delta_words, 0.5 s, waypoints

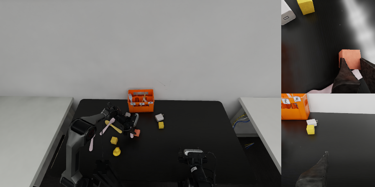R 254 797 293, 5 45 89, 100 -3 -4, 93. L -58 882 456, 56 81 -19, -31 -1 -95, 29. Camera 919, -2 74 67, 100 2 0

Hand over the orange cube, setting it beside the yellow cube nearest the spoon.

R left 108 up 47 away 64 tipaway 5 ccw 36 tipright 19 close 15 L up 71 near 17 tipaway 12 ccw 1 tipleft 2 close 7
